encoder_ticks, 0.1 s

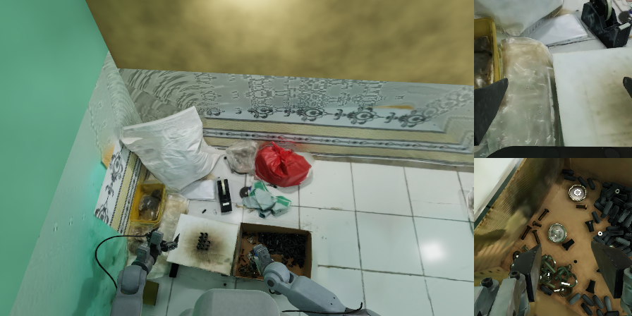R joints -52 50 -30 111 66 -41 43, 343 -68 137, 40 21 -89, 47 -88 0, 48. L joints 93 -64 -45 -108 -18 25 22, 418 331 227, 78 -21 -58, -25 -97 2, 101. Camera 53 -2 1568, 49 3 -87, 5 -100 0
1451,2615,1706,3306,2800,1578,2534,48,3112,1321,1533,823,1844,2330,2301,101

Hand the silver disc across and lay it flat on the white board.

1510,2658,1640,3210,2813,1587,2512,46,3112,1321,1533,823,1844,2330,2301,101
